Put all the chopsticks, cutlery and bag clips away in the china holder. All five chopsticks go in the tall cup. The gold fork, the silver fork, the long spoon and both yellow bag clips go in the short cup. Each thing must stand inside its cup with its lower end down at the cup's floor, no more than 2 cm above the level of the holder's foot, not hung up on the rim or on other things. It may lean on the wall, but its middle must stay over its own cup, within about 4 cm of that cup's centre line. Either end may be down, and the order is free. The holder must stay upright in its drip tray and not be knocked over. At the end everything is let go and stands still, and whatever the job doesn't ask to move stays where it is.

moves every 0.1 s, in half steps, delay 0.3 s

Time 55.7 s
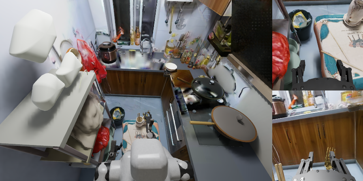C548 R541778409497490599599511504038e579750281 L457789328509558581599497490072e445718200

R421528420467468479496
R418528424467468479500
R415530429467466479492
R415532433467466479494
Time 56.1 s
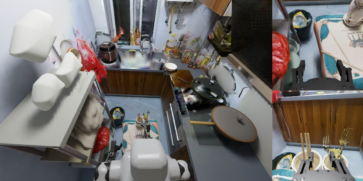C548 R526786390479514597598499521037e587750268 L457789328509558581599497490072e445718200

R412534437467468477492
R412534441467468477494
R409536444467468479492
R408536448466468481494
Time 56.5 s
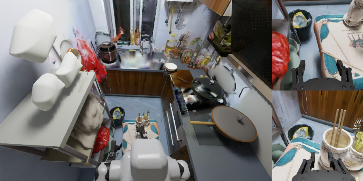C548 R509795375463543582589491545028e591749268 L457789328509558581599497490072e445718200

R408540450467468479500
R410544451467468477500e433500561
R410550453469470479500e424494566
R411554457470472482500
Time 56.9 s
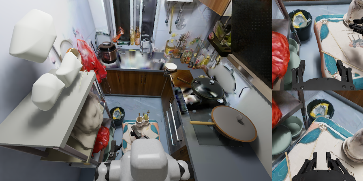C548 R491804363456569557574492567020e583749277 L457789328509558581599497490072e445718200

R425560463478478485500
R436560469485486490500
R461556476491492493500
R477546489496496497500
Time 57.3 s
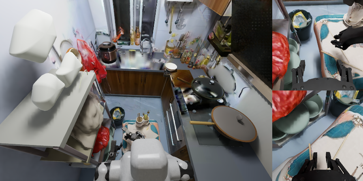C548 R473815354457584533559498581020e569748289 L457789328509558581599497490072e445718200

R492526497
R499508496
hold
R496498499e501496510
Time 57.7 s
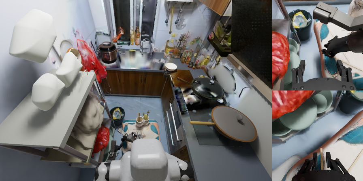C548 R467825351459587528556500583020e561746293 L457789328509558581599497490072e445718200

Re501496510
hold
hold
hold
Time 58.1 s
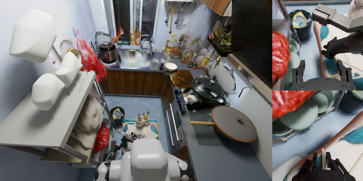C548 R467824350458586528555500583020e561746293 L457789328509558581599497490072e445718200

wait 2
R504524503
R507548505
R506546499
R500530498
R496516497500500500487
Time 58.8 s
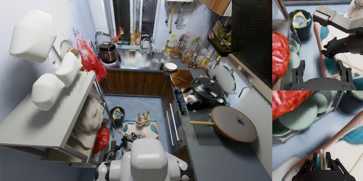C548 R468829351458586528556500583020e561745294 L457789328509558581599497490072e445718200

R496510497500500500487
R498506498500500500485e498494512
R498504498498498498493e500494512
hold
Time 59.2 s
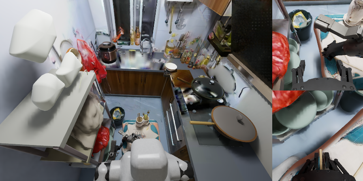C548 R468833351458586528556500583007e559745295 L457789328509558581599497490072e445718200

hold
hold
R504476501
R506448503500500500496
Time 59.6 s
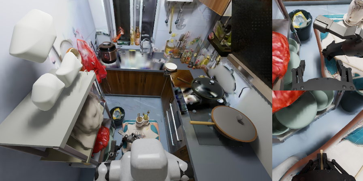C548 R467834351458587528555500583004e559744296 L457789328509558581599497490072e445718200

R508406517509504509496
R513378524514506516496
R525368536523510525496
R528364544532512533496
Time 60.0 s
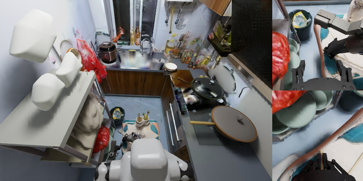C548 R469824353458586530556499583004e565745295 L457789328509558581599497490072e445718200

R540372548535514535496
R543372551537514538496
R551378556537514538496
R552382558537514538496
